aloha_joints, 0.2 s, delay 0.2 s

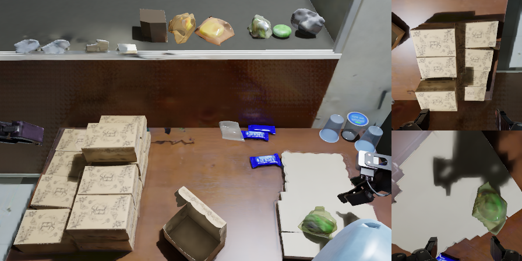R joints 43 -100 126 -109 -64 -92, 422 -392 165, 27 37 -89, -70 71 9, 74. L joints 71 -127 111 -103 -82 -15, 374 360 425, 50 -2 -87, 2 100 -1, 87. Camera -1 3 862, 68 2 -74, 1 -100 -1
[1.247, -2.214, 1.942, -1.796, -1.429, -0.257, 1.00, 0.744, -1.754, 2.202, -1.908, -1.112, -1.599, 0.84]

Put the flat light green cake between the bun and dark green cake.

[1.247, -2.214, 1.942, -1.796, -1.429, -0.257, 1.00, 0.576, -1.857, 2.417, -1.844, -0.980, -1.996, 0.84]
